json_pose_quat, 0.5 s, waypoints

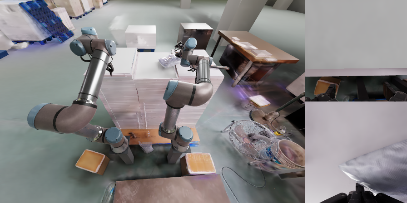R 696 -308 58, 72 -1 -69, 0 100 -1, 0. L 372 348 66, 0 1 -100, 0 -100 -1, 88. Camera -340 -4 567, 66 -2 -75, -2 -100 1
{"right": {"position": [0.696, -0.308, 0.058], "rotation": [0.392, 0.000, 0.920, -0.005], "gripper": 0.000}, "left": {"position": [0.372, 0.348, 0.066], "rotation": [0.003, -1.000, 0.000, -0.001], "gripper": 0.088}}

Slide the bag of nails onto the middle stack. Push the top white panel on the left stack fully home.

{"right": {"position": [0.672, -0.275, 0.056], "rotation": [0.398, 0.000, 0.918, -0.001]}, "left": {"position": [0.368, 0.348, 0.108], "rotation": [0.004, -1.000, 0.000, -0.001]}}
